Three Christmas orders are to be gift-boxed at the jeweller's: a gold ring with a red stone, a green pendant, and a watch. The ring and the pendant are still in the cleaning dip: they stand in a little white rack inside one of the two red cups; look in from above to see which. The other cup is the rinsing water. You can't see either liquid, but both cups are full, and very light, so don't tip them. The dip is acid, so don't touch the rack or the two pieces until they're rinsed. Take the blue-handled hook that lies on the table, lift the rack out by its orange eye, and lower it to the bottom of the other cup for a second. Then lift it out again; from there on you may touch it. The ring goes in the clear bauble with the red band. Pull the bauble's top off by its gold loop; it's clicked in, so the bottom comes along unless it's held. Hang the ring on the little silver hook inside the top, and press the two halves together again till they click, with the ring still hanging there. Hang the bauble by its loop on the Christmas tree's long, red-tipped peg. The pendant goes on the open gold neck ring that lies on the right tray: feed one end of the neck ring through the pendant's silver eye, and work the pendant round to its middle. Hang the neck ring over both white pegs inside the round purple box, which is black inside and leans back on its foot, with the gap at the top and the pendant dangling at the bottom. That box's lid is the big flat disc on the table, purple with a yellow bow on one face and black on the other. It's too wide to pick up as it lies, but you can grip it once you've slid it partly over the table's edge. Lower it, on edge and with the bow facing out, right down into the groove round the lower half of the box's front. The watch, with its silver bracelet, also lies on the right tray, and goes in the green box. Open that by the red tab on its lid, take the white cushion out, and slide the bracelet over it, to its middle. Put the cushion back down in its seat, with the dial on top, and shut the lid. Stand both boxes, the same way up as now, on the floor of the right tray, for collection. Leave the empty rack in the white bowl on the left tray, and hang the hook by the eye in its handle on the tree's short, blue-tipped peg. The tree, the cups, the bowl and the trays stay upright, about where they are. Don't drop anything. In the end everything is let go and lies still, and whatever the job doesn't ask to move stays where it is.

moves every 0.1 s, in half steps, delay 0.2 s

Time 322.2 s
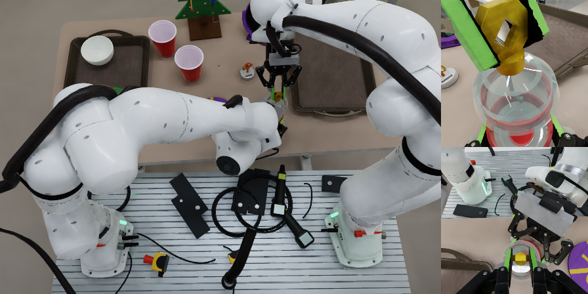C567 R536741396505576436400500492029e589647346 L536770398543558569585500447077e434654325

hold
hold
hold
hold
R508466513498506498490 L500500500500500500514
R517432525495512495490 L500500500500500500512
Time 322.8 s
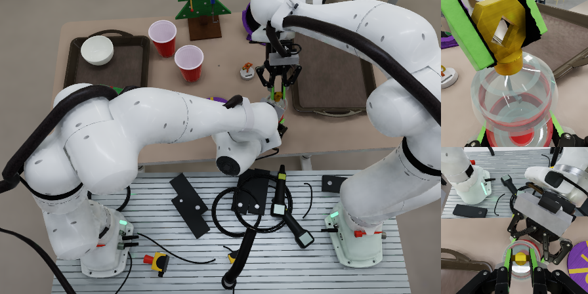C567 R535741396505576436400500492029e589647346 L536770397543558569585500447077e434654325

R523430534486528490490 L500500500500500500512
R518458531479542486490 L500498502500500500506
R516484534473546485490
R517476536475544484490
R516462534474542482490 L477472466
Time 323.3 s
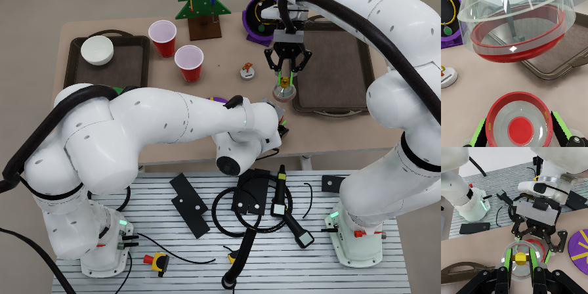C567 R540729402495569428402509516029e591648350 L536770397543558569585500447088e433653324

R516462534472542483490 L457444433
R519468535468540481490 L423436447496486501492
R519470539468540481490 L405452491490472500492
R519466537466538480490 L400486543478466502485
R519464537466536480490 L407490560471468499491
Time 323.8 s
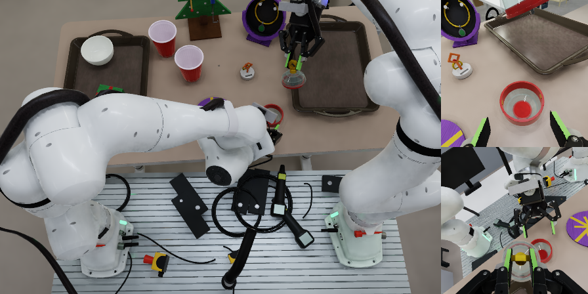C567 R545721411474551418418533547029e594653362 L525760389539559571588498453083e421647319

R522462541464534480490 L410488577465472498484
R522462545462532481490 L417488580461474499491
R522460545460530479490 L445488577461478499486
R513478528475516488490 L477494553474488501493
R513476528475516488490 L495496548478490500495
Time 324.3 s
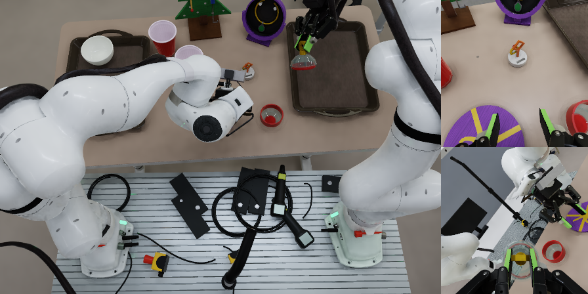C567 R551711421455530416444564553029e598659371 L502757407521578560598487482061e411644319

R506484513484510491490 L492498544480490500500
R518472531474514491490 L493494562474488501492
R514486520480508489490 L507498550473490499492
R514474534474514489490 L522502563465488500494
R511486518482508489490 L519502549474490501500
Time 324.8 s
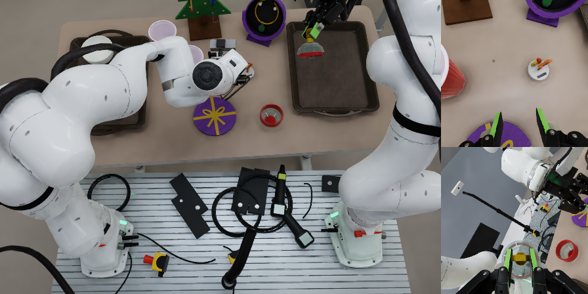C567 R554706427447518417458579544029e602664376 L498756421516589544599484496050e413646324

R508486511492504499490 L526500562462488501500
L538504562449484501500
R494504501 L545506577442486503500
R500504502 L530504553464490503500
R502502502 L528504531468492502500
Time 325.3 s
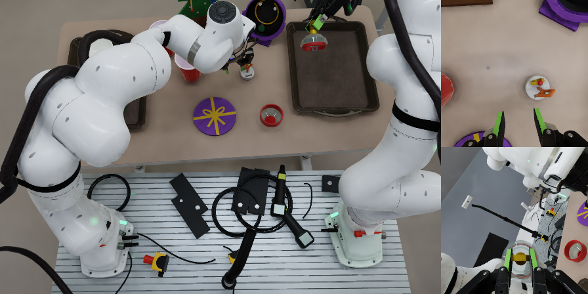C567 R556703430444512418463585537029e603667379 L504757436512599511598487515047e425655337

L517498517476492500500
L517502536468492504500
L517506527474494503500
L523502526474494503500
L517500525472492503500
